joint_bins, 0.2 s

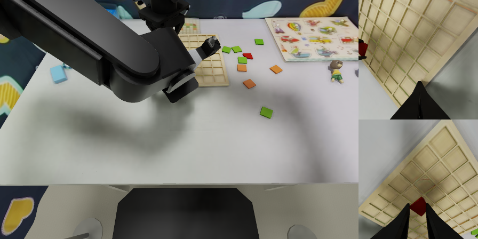R joints -100 2 112 -72 -113 -17 72, 607 57 44, 0 0 -100, 74 -67 0, 23. L joints 98 -14 -122 128 75 65 -60, 494 39 19, 53 0 -85, -71 -55 -44, 0. Torso joints 179. Base. Camera 217 25 320, 49 0 -87, 0 -100 0

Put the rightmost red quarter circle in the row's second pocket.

130 124 128 130 127 123 128 48 128 128 128 128 128 128 128 0 128 128 128 128
